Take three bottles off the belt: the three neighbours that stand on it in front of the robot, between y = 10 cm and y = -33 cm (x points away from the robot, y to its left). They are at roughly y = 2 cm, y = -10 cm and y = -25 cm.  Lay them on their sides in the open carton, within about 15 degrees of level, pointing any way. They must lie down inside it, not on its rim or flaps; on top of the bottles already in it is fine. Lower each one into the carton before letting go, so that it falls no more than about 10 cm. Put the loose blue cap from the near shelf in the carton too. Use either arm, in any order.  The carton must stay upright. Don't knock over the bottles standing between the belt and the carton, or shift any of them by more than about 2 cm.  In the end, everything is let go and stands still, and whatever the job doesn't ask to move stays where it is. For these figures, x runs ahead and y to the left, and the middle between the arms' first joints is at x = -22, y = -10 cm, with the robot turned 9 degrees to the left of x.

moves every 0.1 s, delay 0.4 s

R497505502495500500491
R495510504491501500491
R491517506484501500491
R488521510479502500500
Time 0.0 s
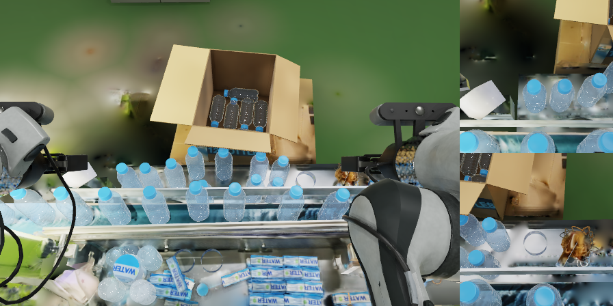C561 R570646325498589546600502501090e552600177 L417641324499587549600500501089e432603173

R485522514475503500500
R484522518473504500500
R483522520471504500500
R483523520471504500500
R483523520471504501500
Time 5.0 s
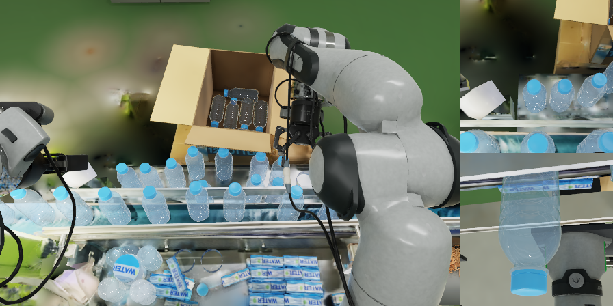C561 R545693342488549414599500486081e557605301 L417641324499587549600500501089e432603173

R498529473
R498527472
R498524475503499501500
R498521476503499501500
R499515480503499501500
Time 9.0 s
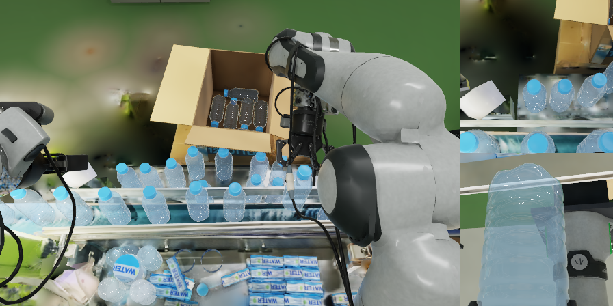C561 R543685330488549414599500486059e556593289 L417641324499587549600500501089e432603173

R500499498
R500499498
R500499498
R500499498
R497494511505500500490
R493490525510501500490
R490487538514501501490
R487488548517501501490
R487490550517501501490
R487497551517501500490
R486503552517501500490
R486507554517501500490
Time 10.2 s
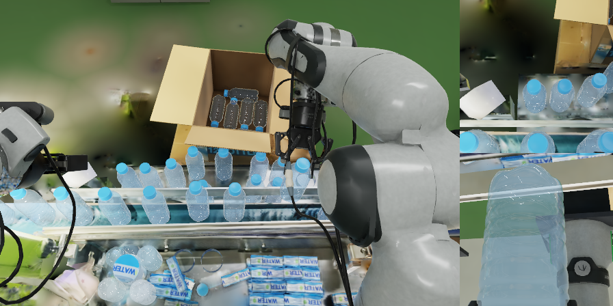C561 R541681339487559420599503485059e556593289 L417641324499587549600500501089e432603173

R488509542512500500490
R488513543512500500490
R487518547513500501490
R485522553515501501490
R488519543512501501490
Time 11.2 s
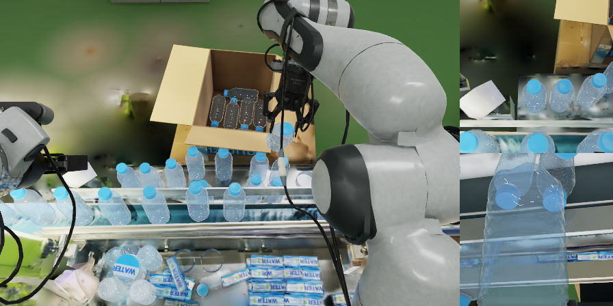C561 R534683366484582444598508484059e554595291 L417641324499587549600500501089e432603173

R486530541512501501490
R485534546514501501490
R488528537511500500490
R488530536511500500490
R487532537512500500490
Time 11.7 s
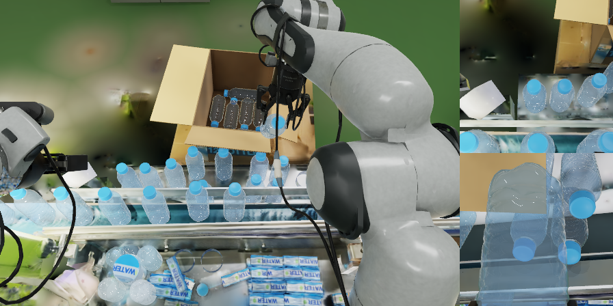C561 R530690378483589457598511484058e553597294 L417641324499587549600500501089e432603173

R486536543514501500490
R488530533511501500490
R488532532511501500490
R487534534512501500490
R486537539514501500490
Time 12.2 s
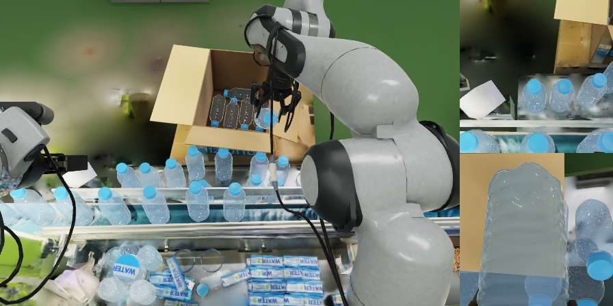C561 R527699391482594470598514484058e552600297 L417641324499587549600500501089e432603173

R488530530511500500490
R488532530511500500490
R487533533512500500490
R486536538514501500490
R488530530511500500490
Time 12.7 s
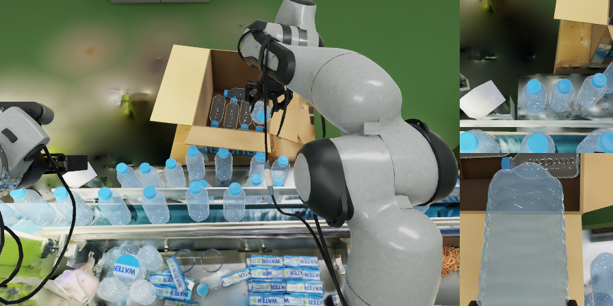C561 R523710402481597483597516483058e550604300 L417641324499587549600500501089e432603173

R487532531511500500490
R487533533512501500490
R486535540514501500490
R488528532512500500490
R487530534512500500490
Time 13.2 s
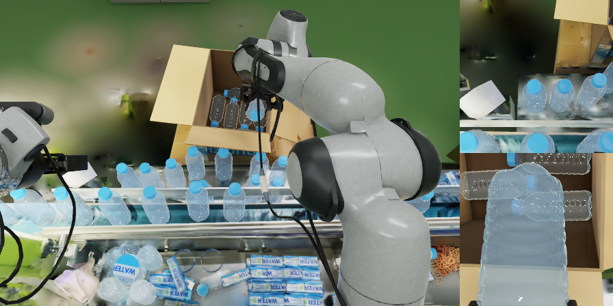C561 R520721412481598496597518483058e549610304 L417641324499587549600500501089e432603173

R486531537513500500490
R484534543514501500490
R486528536512500500490
R485531537512500500490
R485533539513500500490
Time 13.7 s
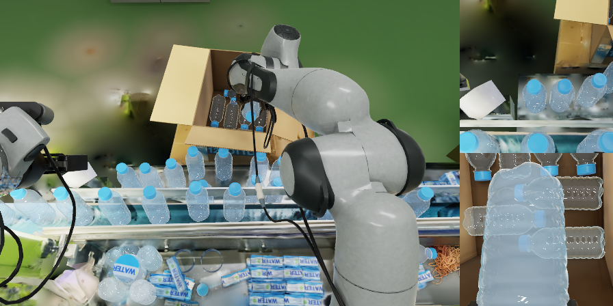C561 R517729420480598507596521482058e547615307 L417641324499587549600500501089e432603173

R484536544515501499490
R486529537512500499490
R486532537512500499490
R486534538513500499490
R486537542515501499490
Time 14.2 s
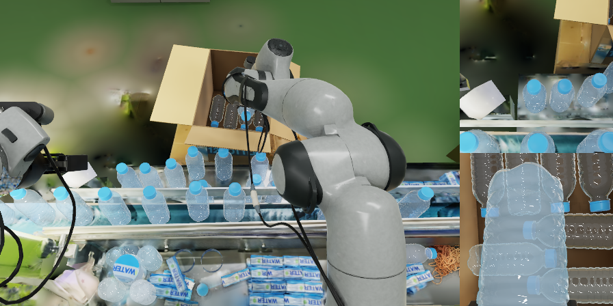C561 R514740430480596519595524482058e545625311 L417641324499587549600500501089e432603173

R488529534512500498490
R488533533512500498490
R488535533512499498490
R489532533512499498490
R490534529511499497490
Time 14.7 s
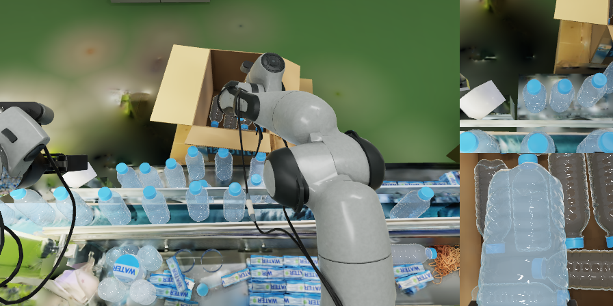C561 R510752440480593531594527481058e542639315 L417641324499587549600500501089e432603173

R491533525510499497490
R491529521509498497490
R492521518508498497490
R493517515508497497490
R494514513507497497490
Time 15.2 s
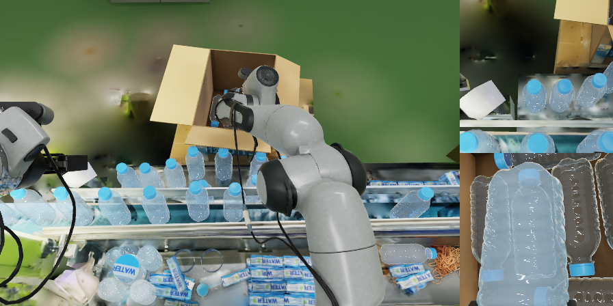C561 R509763445480591536594528480058e541652317 L417641324499587549600500501089e432603173

R494512511506497497490
R494512509506497496490
R494512508505497496490
R494512506505497496490
R494511506505496496490
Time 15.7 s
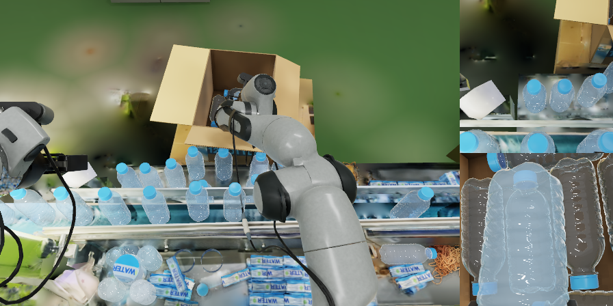C561 R508769448480590539594529480058e540664317 L417641324499587549600500501089e432603173

R494508505504496496522
R495504506504496496522
R495502505504496496522
R495501504504496496518
R495506501503496496500
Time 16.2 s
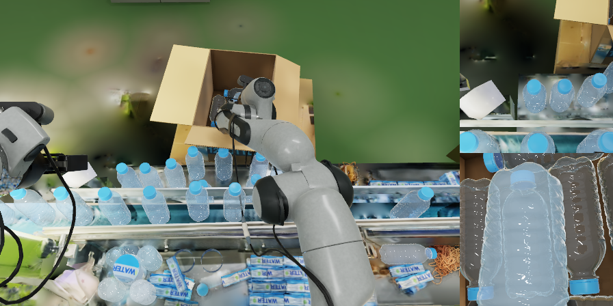C561 R508772448480590539593529480058e540667316 L417641324499587549600500501089e432603173

R495509498502496496500
R495510498502496496500
R495510498502496496500
R496510498502496496500
R498508499502497496500
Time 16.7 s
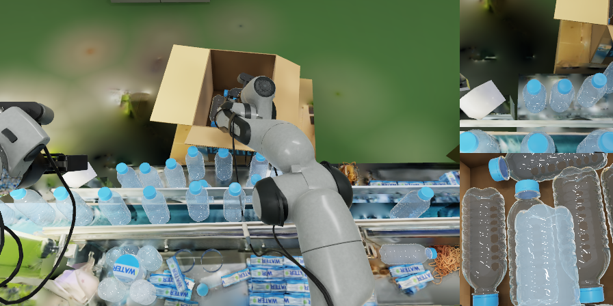C561 R508770450480589541593530480080e540669316 L417641324499587549600500501089e432603173

R501505502502498497500
R502501503502499498500
R503499504
R502498503
R501499501
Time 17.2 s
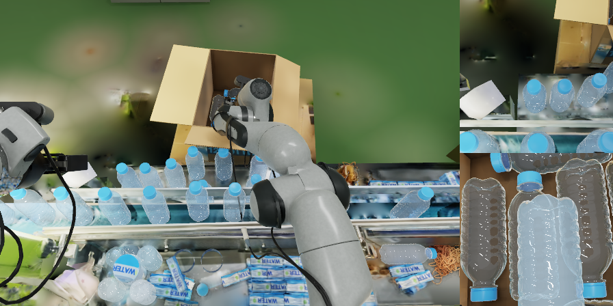C561 R506773449482590541595527483080e539670315 L417641324499587549600500501089e432603173

hold
hold
hold
R501486499
R501473499
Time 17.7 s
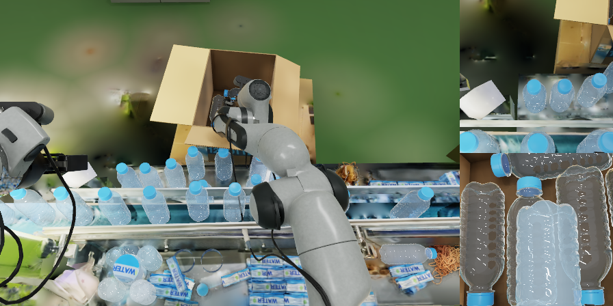C561 R507772450482589542595526484080e539671315 L417641324499587549600500501089e432603173

R501455489496500500500
R501442476491499500500
R503436457484499500500
R504434440478499500500
R504453443480499500500
R504457434478500500500
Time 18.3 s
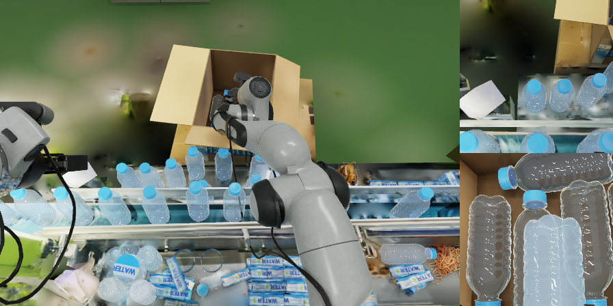C561 R506765452482588544595527485080e539663316 L417641324499587549600500501089e432603173

R503461428476500501500
R503461420473501501500
R503455418472501501500
R501464435479501502500
R500463435479502502500
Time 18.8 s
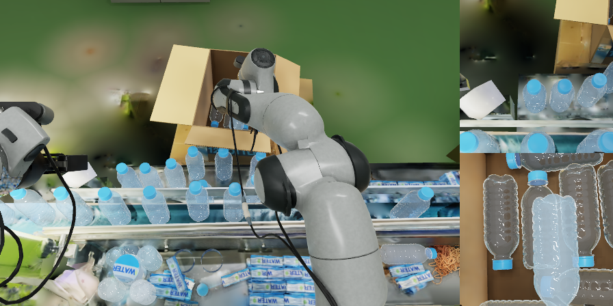C561 R507745437483596522596521481080e540637314 L417641324499587549600500501089e432603173

R499464431477502503500
R499461423474502503500
R498456420473503504500
R497464438480503504500
R495464437480503505500
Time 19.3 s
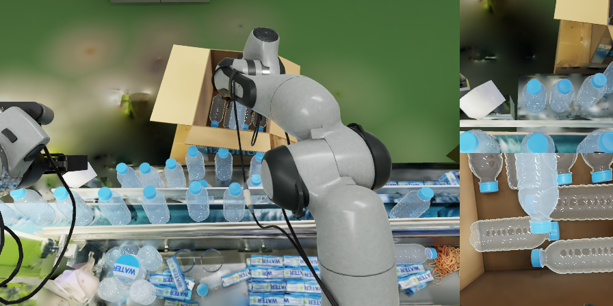C561 R509734420484599499596515477080e541623310 L417641324499587549600500501089e432603173

R494463433478504506500
R493464430477504506500
R493463432477504506500
R492464437479504506500
R491465438480504506500
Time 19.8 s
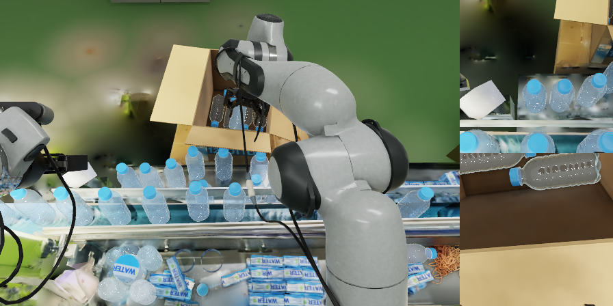C561 R510721399483594472596509472080e544616307 L417641324499587549600500501089e432603173

R491466439480505506500
R491467440481505506500
R491466439481505507500
R491465438480505507500
R491465439481505507500
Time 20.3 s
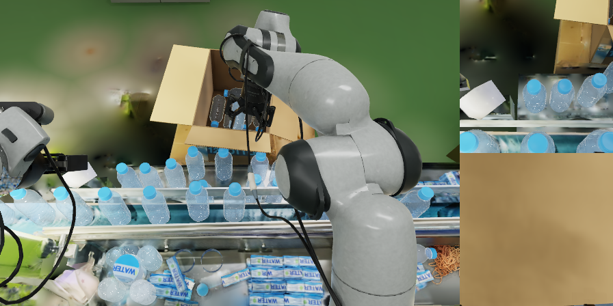C561 R511713383480586453595504468080e546612305 L417641324499587549600500501089e432603173

R491465439480506507500
R491465440481506507500
R491468445483505506500
R491469449485505506500
R490471454486505506500
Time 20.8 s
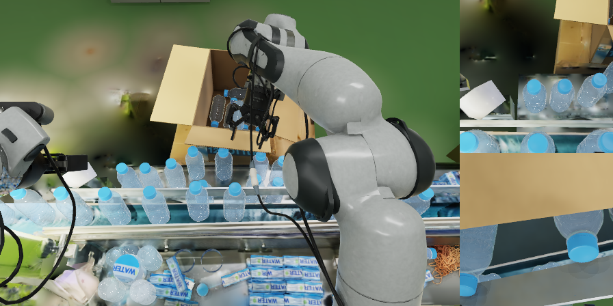C561 R511704365475572436593500464080e548608303 L417641324499587549600500501089e432603173

R490473458487505506500
R490475463489504505500
R490478470492504505500
R489479473493504504500
R489479474493504504500
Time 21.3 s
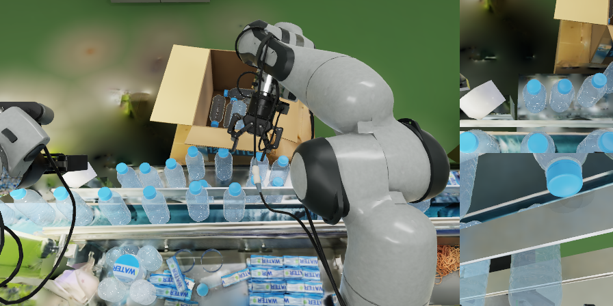C561 R512699354471561426592498461080e550605301 L417641324499587549600500501089e432603173

R489478473493504504500
R490478473493504505500
R490478474493504505500
R490478474493504505500
R490480477494504504500
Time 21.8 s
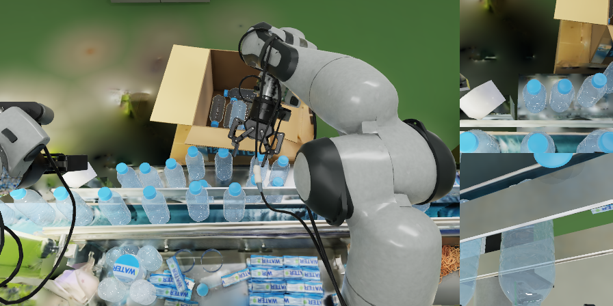C561 R511697349469557424592496460080e551604300 L417641324499587549600500501089e432603173

R490481479495503504500
R489482481496503504500
R489482483496503504500
R489483483496503504500
R490483484496503504500
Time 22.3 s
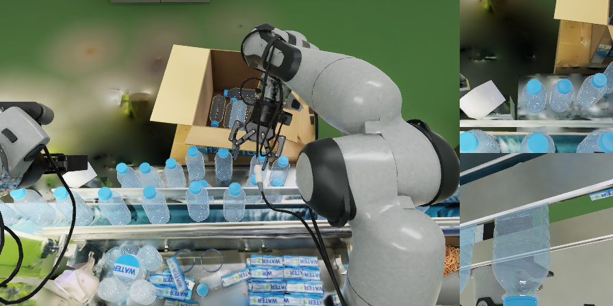C561 R512696347468554422591496460080e551603299 L417641324499587549600500501089e432603173

R492486485497503503500
R496491488498502502500
R498496492
R499500496
R499503500
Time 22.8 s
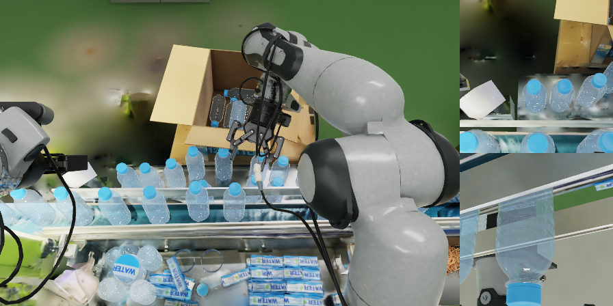C561 R509692344465551422591498458080e552601298 L417641324499587549600500501089e432603173

R499504503
R499504504
R499504504
R499504504
R499503504
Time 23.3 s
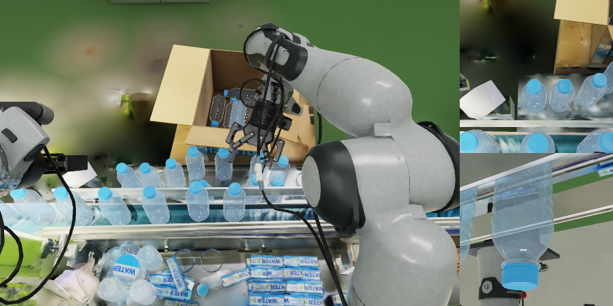C561 R509691341464550421590498457080e552599296 L417641324499587549600500501089e432603173

R499503504
R500503503
R500502503
R500502502
R500501502
R500500503
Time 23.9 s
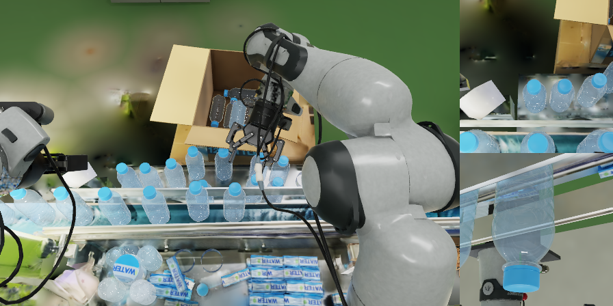C561 R509691342464550422590498457080e552599296 L417641324499587549600500501089e432603173

R500499502
hold
hold
hold
hold
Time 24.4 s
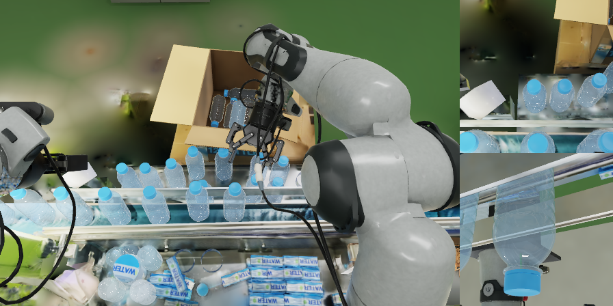C561 R509692343464550422590498457080e552600296 L417641324499587549600500501089e432603173

hold
R496511491
R492524483
R493524484
R490532478
R489535475
R491529478
R491529477
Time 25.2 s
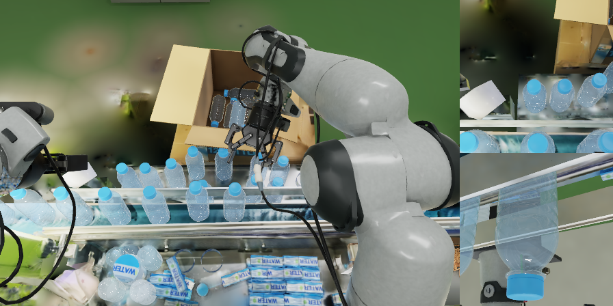C561 R507696341464550421590497457080e552600297 L417641324499587549600500501089e432603173

R491528477
R493526479
R494524480
R496519484
R497514488
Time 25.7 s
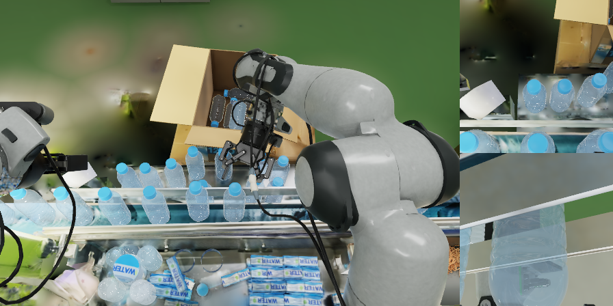C561 R504706335464549421590497458080e550601297 L417641324499587549600500501089e432603173

R499509491
R500505494
R500504495
R500503495
R500503495502500500460
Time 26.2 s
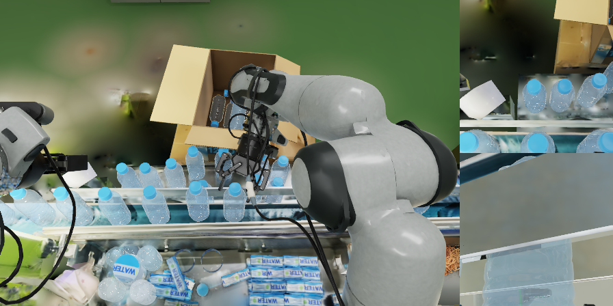C561 R502712331464549421590497458080e549601298 L417641324499587549600500501089e432603173

R500502495501500500460
R500500495501500500460
R501497497501500500460
R501496498501500500460
R501495498501500499460
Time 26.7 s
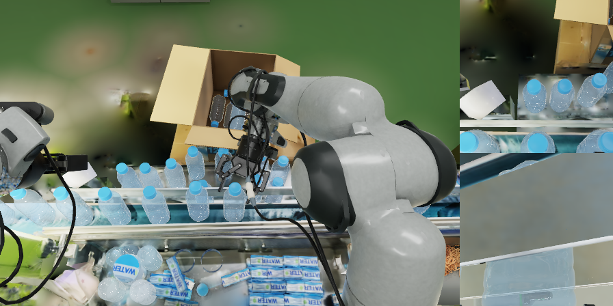C561 R501713330464550421590497457062e549601297 L417641324499587549600500501089e432603173

R501484500500500499460
R501473501
R502456503
R502442503
R502432503
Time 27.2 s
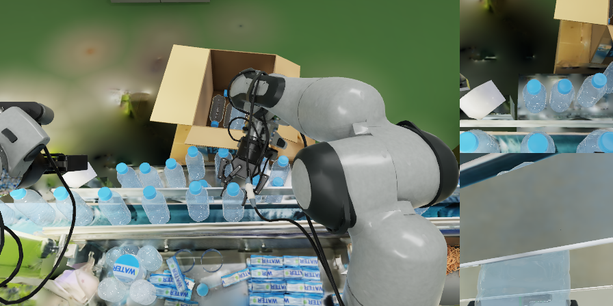C561 R501713330464550421590498457059e549600296 L417641324499587549600500501089e432603173

R503429504
R503434505
R503440506497501499490
R503457505497501499490
R503472505496501499490
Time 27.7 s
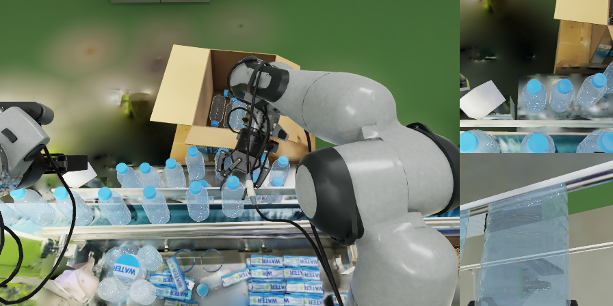C561 R501697330465552422591500458059e549595291 L417641324499587549600500501089e432603173

R503483504496501498490
R503487504496501498490
R503488504496501499490
R503488504496501499490
R503489504496501499490
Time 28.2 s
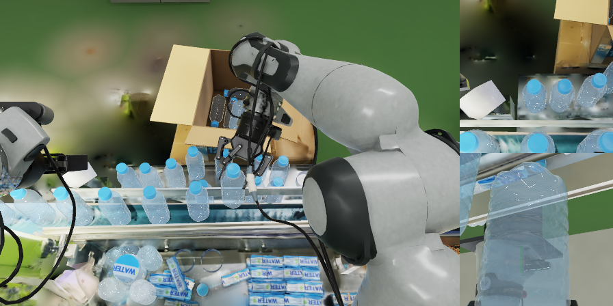C561 R501687331465553423591500459059e550591286 L417641324499587549600500501089e432603173

R501492504497501499490
R500497504
R498501502
R498503501
R498503500
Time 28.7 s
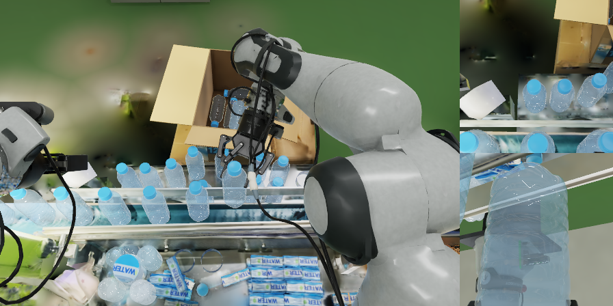C561 R502684331464551422590498457059e550591286 L417641324499587549600500501089e432603173

R499501499
hold
hold
R500498499
hold
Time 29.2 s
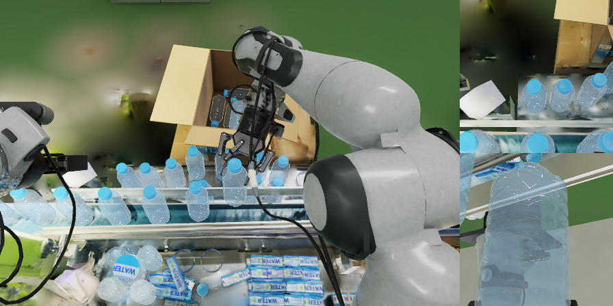C561 R502685332464550421590497457059e550592287 L417641324499587549600500501089e432603173

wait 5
R502494513505500499490
R504489527510500498490
R504489526509500498490
R506491535512500497490
R508495540514500496490
R510498547516500495490
R510502537513499495490
R511506540513499495490
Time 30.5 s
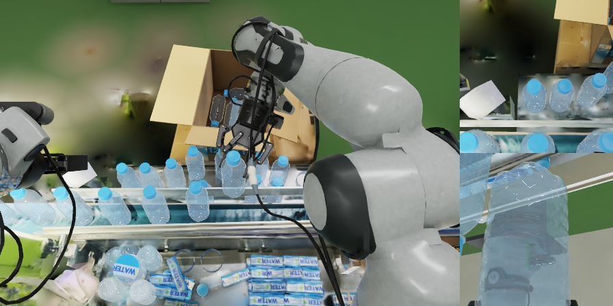C561 R501680338463555425590500456059e550592287 L417641324499587549600500501089e432603173

R510511544514499495490
R511515552517500494490
R509515545514499495490
R509519547514499495490
R509522549515498494490
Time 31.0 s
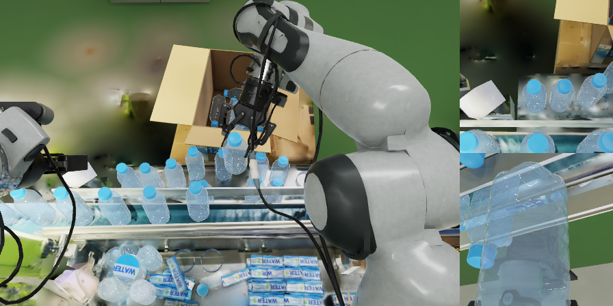C561 R503677353464568436589505455059e551592288 L417641324499587549600500501089e432603173

R509526555516498494490
R507524546514498494490
R507528546514498495490
R508532546515498494490
R509536550516497494490
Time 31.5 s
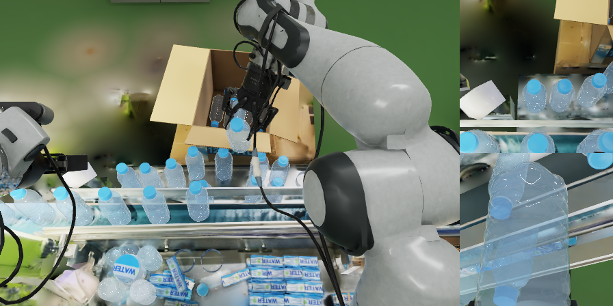C561 R505680367465579450588509453059e550593289 L417641324499587549600500501089e432603173

R508531541513496495490
R508533541513496495490
R508535543514497495490
R509539548516497494490
R508533539514496494490
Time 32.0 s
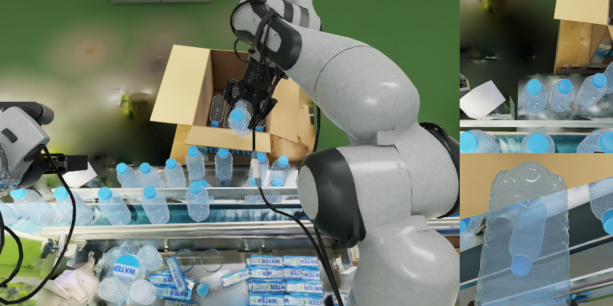C561 R506688379467586461586512451059e549596292 L417641324499587549600500501089e432603173

R508535539514496494490
R508536540514497494490
R509539544516497493490
R509534536513496494490
R508536536513496493490
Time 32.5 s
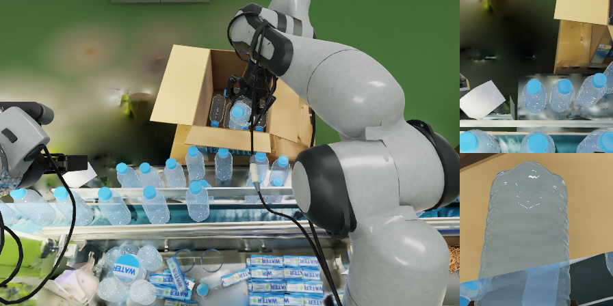C561 R507697391468591474586515451059e548600296 L417641324499587549600500501089e432603173

R508537538514497493490
R509539543515497493490
R508533536513496493490
R508535536513496493490
R508535539514497493490
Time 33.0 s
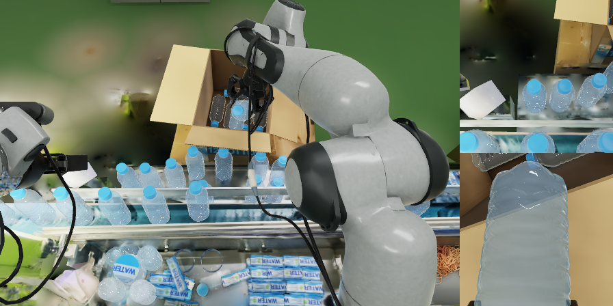C561 R509708403471595487584519450059e547604299 L417641324499587549600500501089e432603173

R508537544516497492490
R507532538513496493490
R506533539513496492490
R505534541514497492490
R506537546516497492490
